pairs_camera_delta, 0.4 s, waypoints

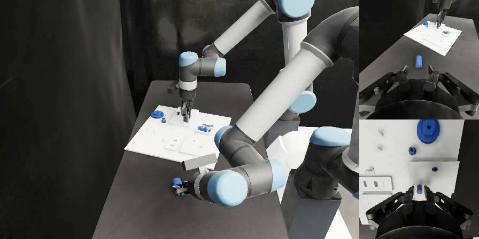R 36 -14 1344, 0 84 54, 32 -52 79, 30. L 31 201 891, -27 18 95, 93 -20 30, 59. Camera 771, 0 -84 -55

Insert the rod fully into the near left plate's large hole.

R: position x=+0 y=+0 z=+1 rotation rx=+0.2 ry=+0.0 rz=-0.1 grip=-30 | L: position x=+0 y=+0 z=+0 grip=+1
